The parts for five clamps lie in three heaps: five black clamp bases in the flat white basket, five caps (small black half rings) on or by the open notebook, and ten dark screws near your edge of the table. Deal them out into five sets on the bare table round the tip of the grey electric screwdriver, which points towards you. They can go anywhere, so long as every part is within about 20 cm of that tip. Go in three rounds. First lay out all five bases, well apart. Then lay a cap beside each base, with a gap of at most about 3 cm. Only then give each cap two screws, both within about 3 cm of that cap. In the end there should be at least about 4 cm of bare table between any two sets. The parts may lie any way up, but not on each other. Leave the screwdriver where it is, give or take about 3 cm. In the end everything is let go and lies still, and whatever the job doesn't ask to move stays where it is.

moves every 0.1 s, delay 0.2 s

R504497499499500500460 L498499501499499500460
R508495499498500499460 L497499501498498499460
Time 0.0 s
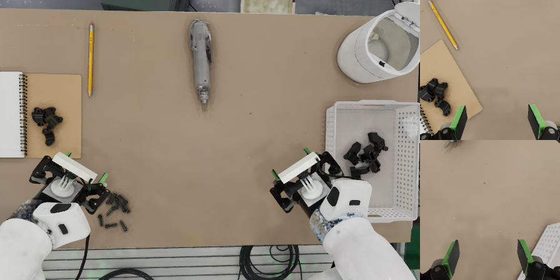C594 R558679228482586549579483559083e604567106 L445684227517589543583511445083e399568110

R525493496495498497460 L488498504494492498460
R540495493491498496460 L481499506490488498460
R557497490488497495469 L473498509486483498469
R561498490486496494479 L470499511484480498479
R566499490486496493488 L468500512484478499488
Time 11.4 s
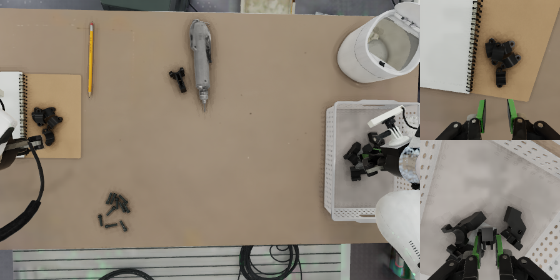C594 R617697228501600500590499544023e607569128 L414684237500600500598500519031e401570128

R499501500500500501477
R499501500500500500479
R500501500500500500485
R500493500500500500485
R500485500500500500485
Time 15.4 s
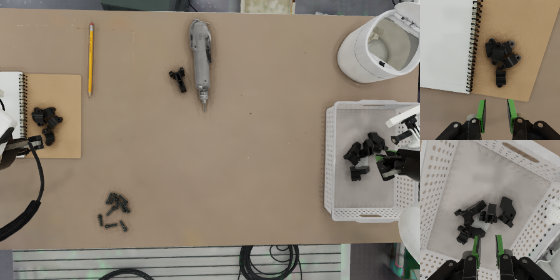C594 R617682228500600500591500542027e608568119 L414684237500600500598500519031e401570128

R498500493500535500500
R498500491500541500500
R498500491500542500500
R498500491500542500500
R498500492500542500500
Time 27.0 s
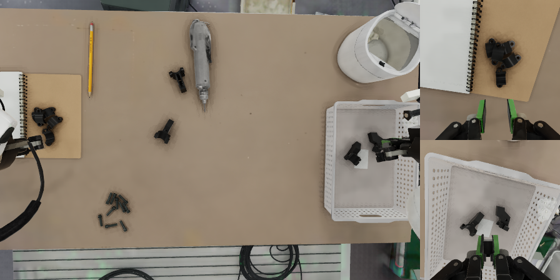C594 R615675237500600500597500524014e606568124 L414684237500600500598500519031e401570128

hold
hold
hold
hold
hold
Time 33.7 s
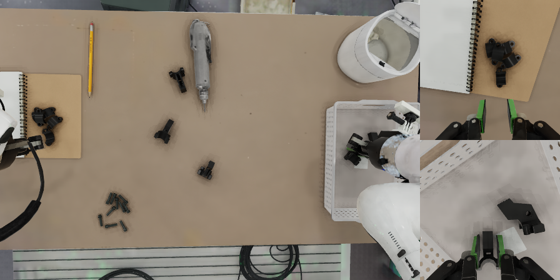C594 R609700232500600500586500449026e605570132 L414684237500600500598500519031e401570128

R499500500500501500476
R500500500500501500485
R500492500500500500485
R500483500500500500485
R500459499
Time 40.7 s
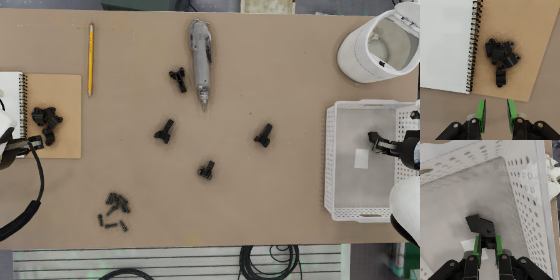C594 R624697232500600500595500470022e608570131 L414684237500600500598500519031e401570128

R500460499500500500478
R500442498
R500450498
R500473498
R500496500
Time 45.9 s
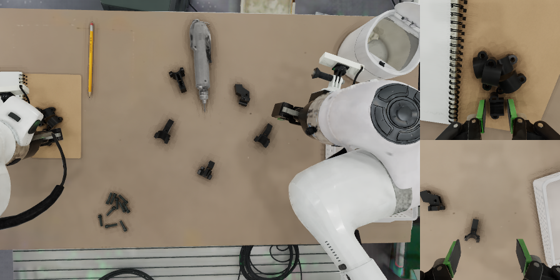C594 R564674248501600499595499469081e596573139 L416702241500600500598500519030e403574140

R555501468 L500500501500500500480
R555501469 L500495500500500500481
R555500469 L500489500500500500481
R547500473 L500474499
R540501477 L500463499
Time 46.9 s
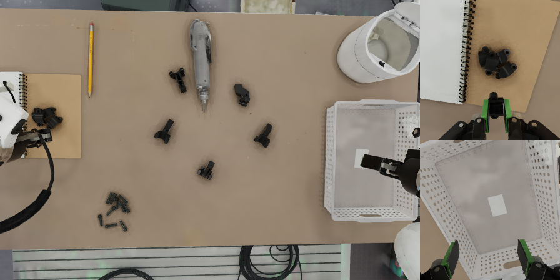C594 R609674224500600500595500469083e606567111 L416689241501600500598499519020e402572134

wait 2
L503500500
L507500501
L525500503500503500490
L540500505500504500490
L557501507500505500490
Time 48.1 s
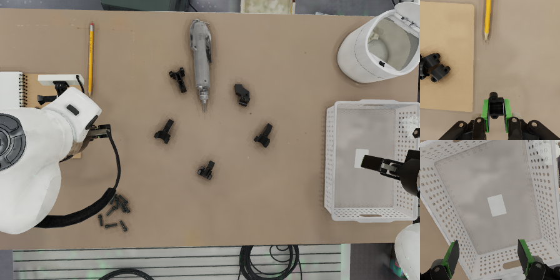C594 R609674224500600500595500470083e606567111 L449689245501600501600499508020e410575142

L564500509500505500490
L564500510500506500490
L564500511500506500490
L564500510500505500490
L564500510500505500490
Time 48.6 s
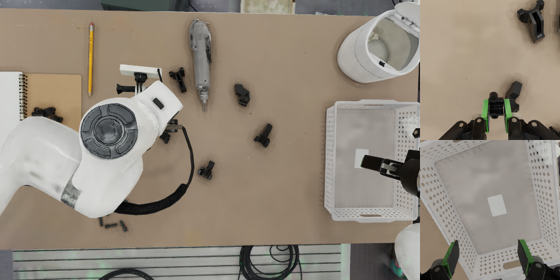C594 R609674224500600500595500470083e606567111 L484689249501600502600499497020e421584152

L564499511500505500490
L563500511500505500490
L561500511500505500490
L547505508500504500490
L534511507
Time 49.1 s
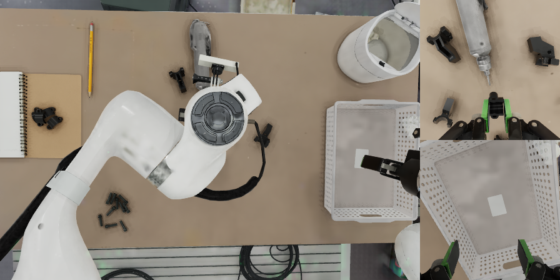C594 R609674224500600500595500470083e606567111 L517689253502600503599498487020e437600163

L515520505
L506526503
L500524501
L500519501
L500511501
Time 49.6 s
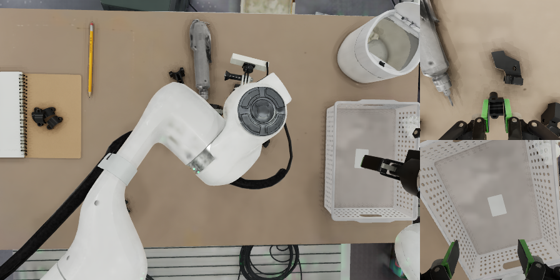C594 R609674224500600500595500470083e606567111 L530699255502600502599499485020e446615167

L500506501
L500502501500501500514
L500501501500501500510
L500501501500500500510
hold
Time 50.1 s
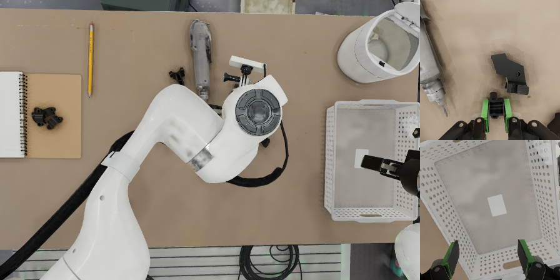C594 R609674224500600500595500470083e606567111 L530703255502600502599499484023e446616168

hold
hold
L500493500
L500486500
L497470499500500500509
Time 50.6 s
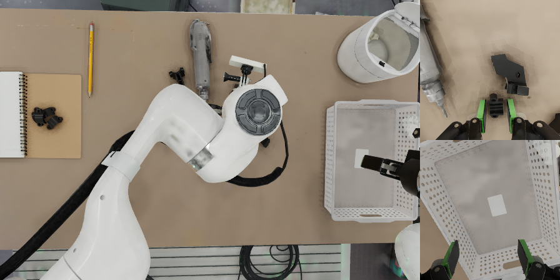C594 R609674224500600500595500470083e606567111 L530703255502600502599499484029e446616168

L494460499500500500509
L476470498499500500507
L461487498
L445502497499499499500
L440501496
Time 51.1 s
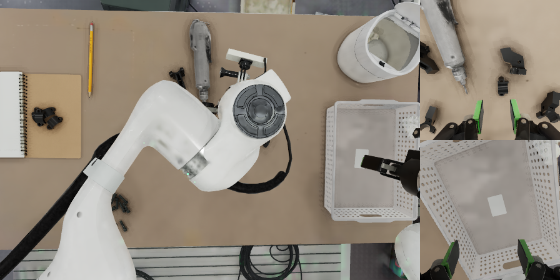C594 R609674224500600500595500470083e606567111 L523689255501600502599500485038e442608165

L435500493500499499500
L435501495500498499500
L436502495
L437501495499499500500
L437500495
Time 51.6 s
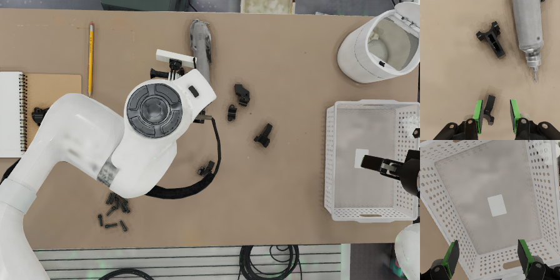C594 R609674224500600500595500470083e606567111 L490689254501600502599499487038e425589158

L437500496500498499500
L437500496
L436500495500499500500
L437500496
L438501496499499500500
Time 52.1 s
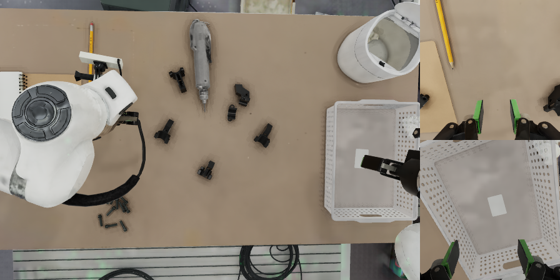C594 R609674224500600500595500470083e606567111 L456689253500600501600500490038e413580149

L438501496500498499500
L437500496
L446500496500499500500
L455501496
L476501499
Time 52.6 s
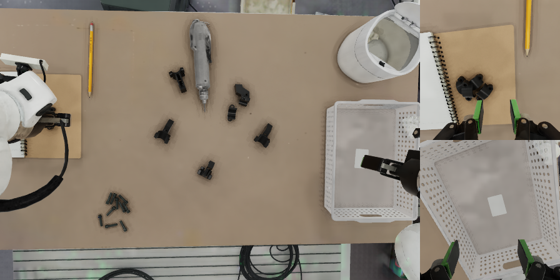C594 R609674224500600500595500470083e606567111 L422689252500600500600500493038e405575144

L487500498
L498499498
L500500498
hold
hold
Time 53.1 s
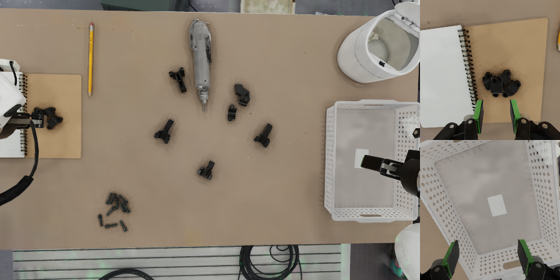C594 R609674224500600500595500470083e606567111 L412689252499600500600501494038e403575142

hold
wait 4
L500507505500500500494
L501515510500500500494
L501522509500500500495
L500522505
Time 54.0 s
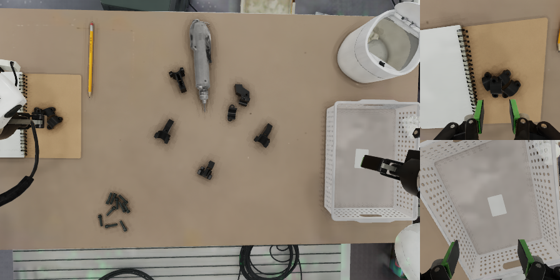C594 R609674224500600500595500470083e606567111 L412690252500600500600500493034e403575143

L500513500
L500506500
L500502501500500500468
L500502501500500500468
L500501501500500500471
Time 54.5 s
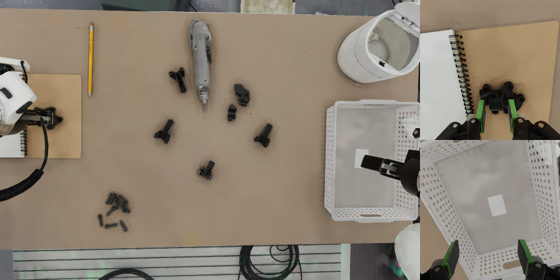C594 R609674224500600500595500470083e606567111 L412698254500600500600500493031e403577148

L500501501500500500479
L500492501500500500480
L500483501500500500480
L500475499
L500475498
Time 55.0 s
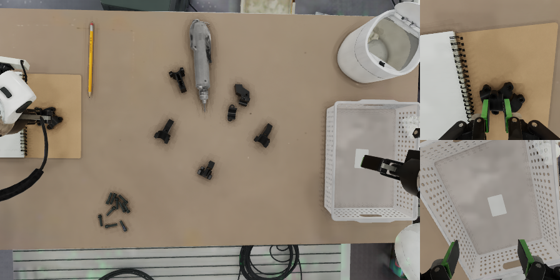C594 R609674224500600500595500470083e606567111 L412696254500600501600500493020e403577147

L499488499
L499498500
L499502500
hold
hold
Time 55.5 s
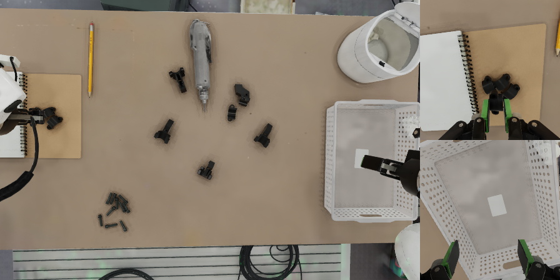C594 R609674224500600500595500470083e606567111 L412689254500600500600500493020e403575144

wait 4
L504498499
L508497499
L526497496
L540498494500501500490
L557499491500503500490
L561500490
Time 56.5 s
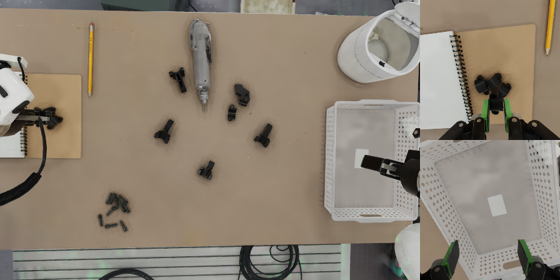C594 R609674224500600500595500470083e606567111 L419688253500600500600500493020e404575143

L564500490500502500490
L564501491
L563501491500502500490
L563501491500503500490
L564500491
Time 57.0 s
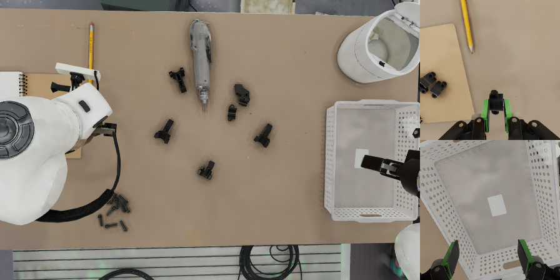C594 R609674224500600500595500470083e606567111 L452687247500600500599500488020e411576144

L564501492499502501490
L564501492
L564501492500502500490
L564500492500503500490
L564500491
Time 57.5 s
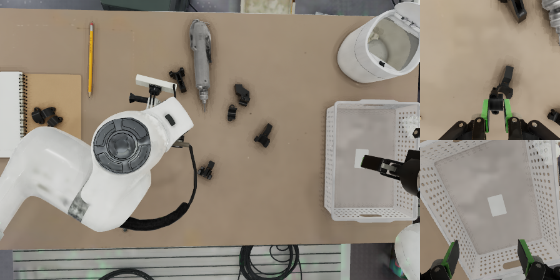C594 R609674224500600500595500470083e606567111 L486688241500600500599500483020e422582149

L564500492500502501490
L565501492
L562500492500502500490
L560500493
L543506496499501500490
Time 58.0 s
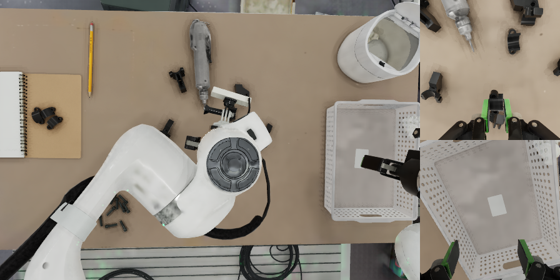C594 R609674224500600500595500470083e606567111 L520688236500600500598500478020e435592155

L530511497
L513520501
L505525501
L501526500
L501522500
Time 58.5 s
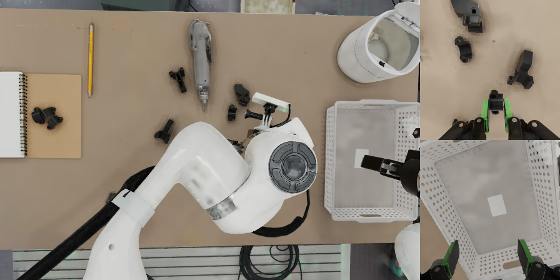C594 R609674224500600500595500470083e606567111 L537693234500600499597500477020e446604159

L501511500
L501505501
L501502501501500500514
L501502500501500500510
L501502500500500500510
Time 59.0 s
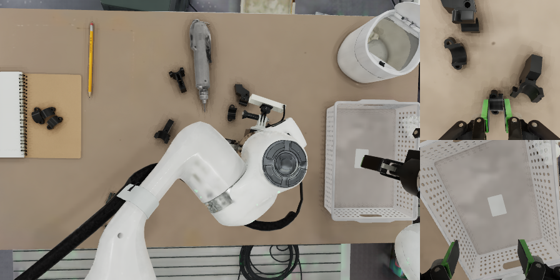C594 R609674224500600500595500470083e606567111 L537701234500600499597500477020e447606160

hold
hold
hold
hold
hold
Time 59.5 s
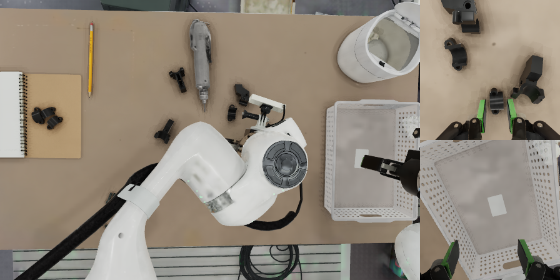C594 R609674224500600500595500470083e606567111 L537701234500600500597500477030e447606160

L501492500
L500484500
L491471500500498500526
L482464500500497500526
L460477503500492500523
L445494505500488500514
L434505507500486500505
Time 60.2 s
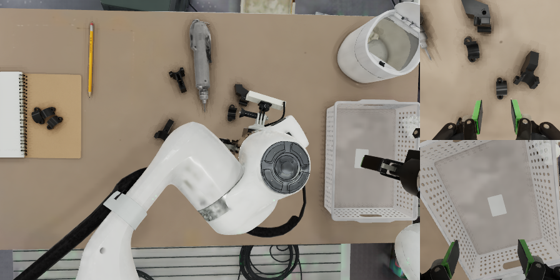C594 R609674224500600500595500470083e606567111 L532689235500600500598500481045e443600157

L432502506500485500500
L431498504500484500500
L431500505501485499500
L432502506501485499500
L433501506500485500500
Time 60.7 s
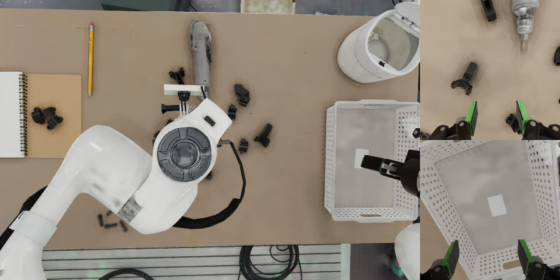C594 R609674224500600500595500470083e606567111 L498689239499600500600501508055e427585151

L433500506500485500500
L432500506500485500500
L432501505500485500500
L433500506500485500500
L434500507501485500500
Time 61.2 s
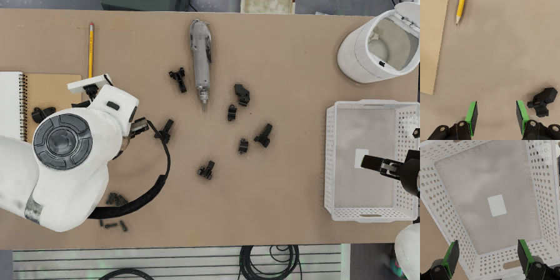C594 R609674224500600500595500470083e606567111 L461689244500600500593501536055e415577144

L433500506501485500500
L440501505500487500500
L449500505500489499500
L471500503500493499500
L485500500500497500500
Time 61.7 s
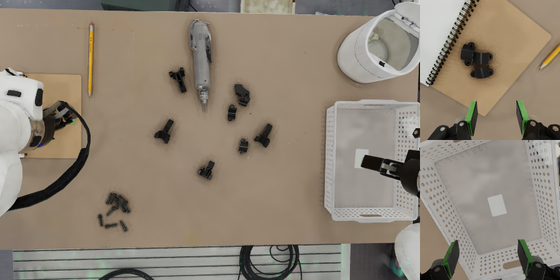C594 R609674224500600500595500470083e606567111 L427689248500600500580500560055e407574140

L498500498
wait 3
L497508502
L494515506500502500500
L495525507
L499528504
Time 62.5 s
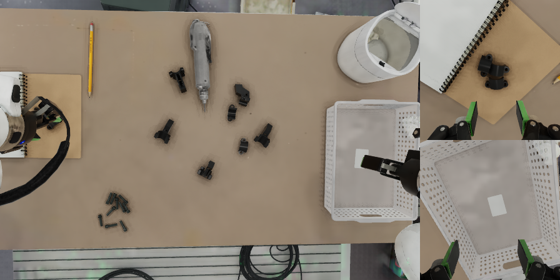C594 R609674224500600500595500470083e606567111 L420690249500600500578500563055e405574141

L502524501
L501519500
L500511500
L501506500
L501502501500500500460
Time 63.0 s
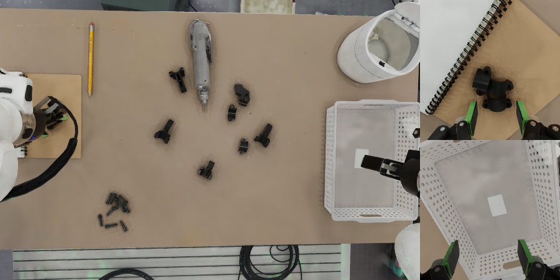C594 R609674224500600500595500470083e606567111 L419702250500600500578500562055e407577147

L501501501500500500460
L501501501500500500460
L500501500500500500460
L500495500500500500460
L500490500500500500460
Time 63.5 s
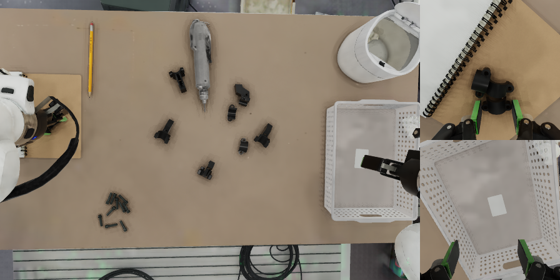C594 R609674224500600500595500470083e606567111 L419703250500600500578500562043e407577147

L500473500
L500461499
L499467498
L499482498
L500498500
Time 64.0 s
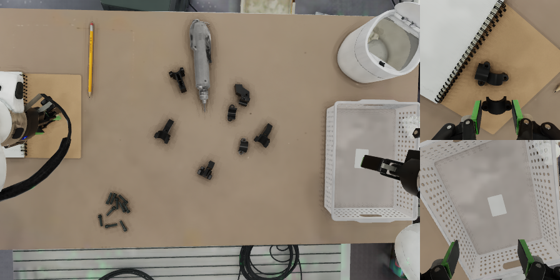C594 R609674224500600500595500470083e606567111 L419691250500600500578500562043e406575143

hold
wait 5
L503500499
L508500497
L527500492
L542500487
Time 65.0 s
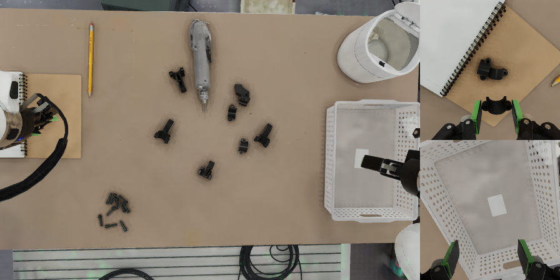C594 R609674224500600500595500470083e606567111 L420689250500600500578500562043e406574141

L558499482
L561499480
L564500480
L564500480
L563500482
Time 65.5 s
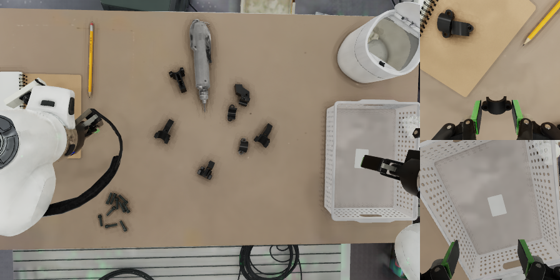C594 R609674224500600500595500470083e606567111 L447689242500600500578500562043e410574139

L564501482
L564501482
L564500482
L561500483
L558500484
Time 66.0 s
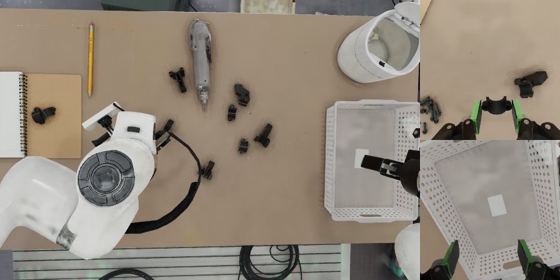C594 R609674224500600500595500470083e606567111 L481689231500600500578500562043e419576140

L542506489
L528511493
L510522499
L504529501
L500528501
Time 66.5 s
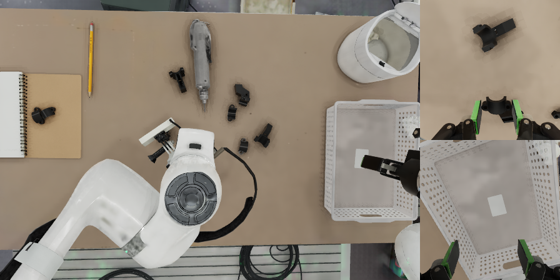C594 R609674224500600500595500470083e606567111 L504692224499600500578501562043e427581144

L500522501
L500510500
L500506500
L501502500500500499514
L500501500500500499510
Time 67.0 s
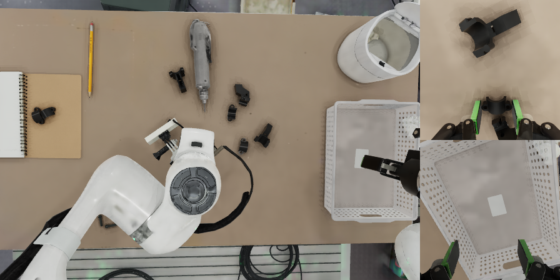C594 R609674224500600500595500470083e606567111 L504703224499600500578501562043e430584147

L500501500500500499510
L500500500500500500505
hold
hold
hold
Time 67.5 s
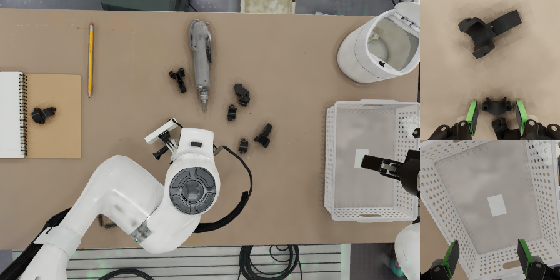C594 R609674224500600500595500470083e606567111 L504704224500600500578500562054e430584147

L500493500
L500486500
L499469500500501500508
L497458500500502500508
L483468503499509500506
L470486507499516500500
L454501515499525499500
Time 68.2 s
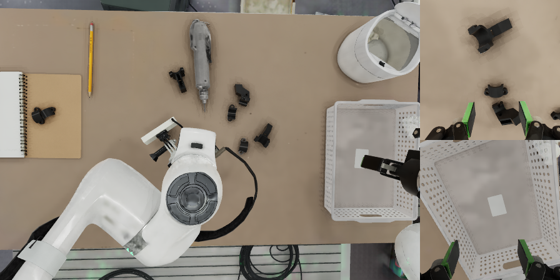C594 R609674224500600500595500470083e606567111 L503691225499600500581500559062e427581144

L445500517500532499500
L439498517500533499500
L439500517500533499500
L440501517500534499500
L439500518500534499500
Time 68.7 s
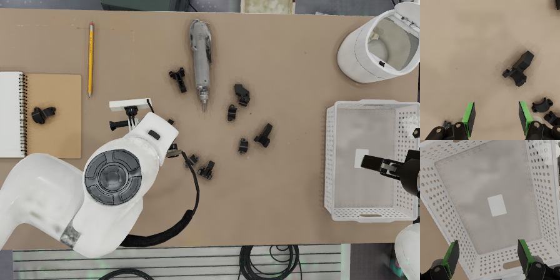C594 R609674224500600500595500470083e606567111 L476689233499600500599501510062e417576141

L439499518500534499500
L440500518500534499500
L440501518500534499500
L440500518500534499500
L440500518500534499500
